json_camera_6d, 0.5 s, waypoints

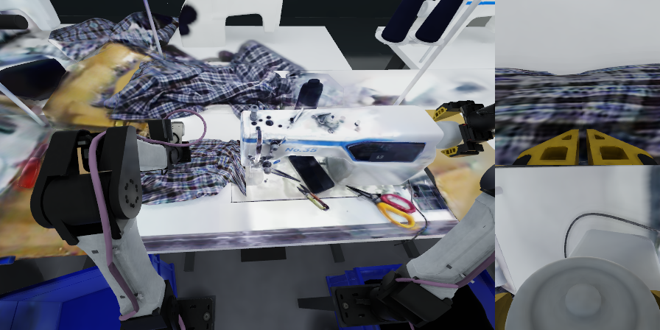R 571 -89 589, -14 23 96, 5 97 -23, 94. L -240 -55 730, -5 -18 98, 100 -2 5, 5. Camera 596, 3 -57 -82
{"right": {"position": [0.571, -0.089, 0.589], "rotation": [0.988, -0.016, 0.152, 0.051, 0.973, -0.225], "gripper": 0.094}, "left": {"position": [-0.240, -0.055, 0.730], "rotation": [-0.011, -0.984, -0.177, 0.999, -0.020, 0.047], "gripper": 0.005}}

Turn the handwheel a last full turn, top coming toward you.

{"right": {"position": [0.573, -0.087, 0.592], "rotation": [0.989, -0.001, 0.150, 0.037, 0.971, -0.235], "gripper": 0.094}, "left": {"position": [-0.238, -0.055, 0.732], "rotation": [-0.019, -0.983, -0.181, 0.998, -0.029, 0.049], "gripper": 0.005}}
